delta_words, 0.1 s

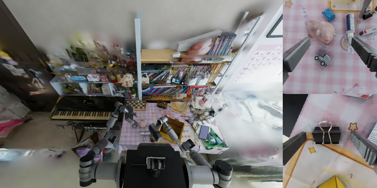R 90 1175 471, -19 98 -9, -47 -1 88, 66. L -68 1017 614, 50 87 4, 6 1 -100, 61. Camera 1203, -1 72 70, 100 2 0

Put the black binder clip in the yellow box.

R left 1 down 3 near 1 tipaway 0 open 1 L right 3 down 2 near 2 tipaway 0 open 1
